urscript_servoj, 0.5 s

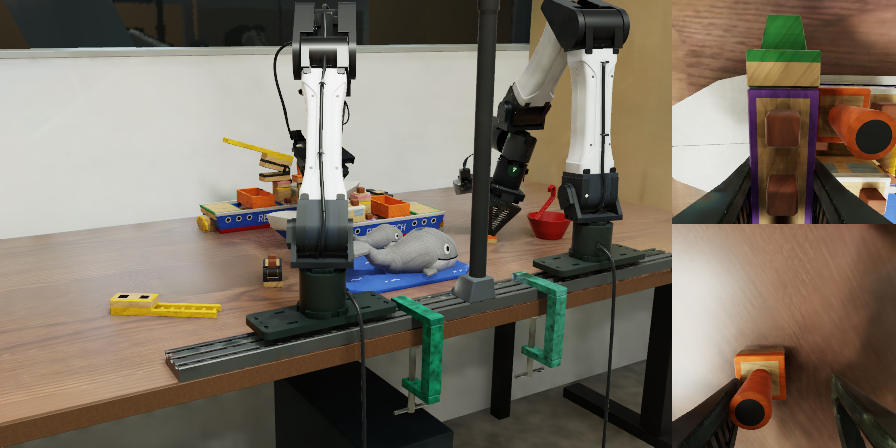R joints -15 96 47 -35 -15 -73, 281 -276 31, 17 21 -96, 87 -50 4, 55. L joints -30 122 102 -56 -7 -29, 418 43 102, 26 0 -97, 1 -100 0, 31. Camera -784 651 379, 86 -46 -24, -47 -88 0
servoj([-0.2533, 1.6669, 0.8179, -0.6048, -0.2585, -1.2787]) # right
rq_move(108) # right
servoj([-0.5281, 2.1358, 1.7760, -0.9786, -0.1244, -0.5062]) # left
rq_move(172) # left

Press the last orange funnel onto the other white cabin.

servoj([-0.2355, 1.6951, 0.7897, -0.5954, -0.2632, -1.2578]) # right
servoj([-0.5283, 2.1256, 1.7442, -0.9570, -0.1244, -0.5064]) # left
rq_move(204) # left
